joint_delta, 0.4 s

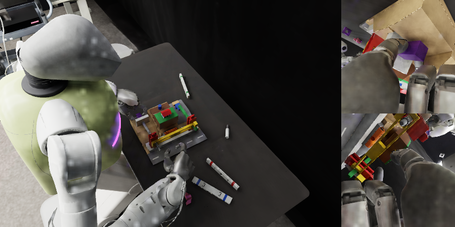R joints -20 -40 85 108 -106 4 21, 336 -161 99, 16 87 -48, -99 14 -7, 25, tips -41 -76 199, -37 -107 197, -20 -74 103, 1 -77 96, 20 -84 87. L joints -14 -47 61 127 -133 8 -23, 292 81 70, 16 -48 -86, 99 10 12, 20, tips -43 78 197, -42 107 198, -20 74 102, 0 76 96, 18 82 86. Camera 68 -598 1023, 30 52 -80, 86 -50 0

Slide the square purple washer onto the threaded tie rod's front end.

R315535667532433518542502t500499500i500500500 L500500500500500500500480t500500500i500500500
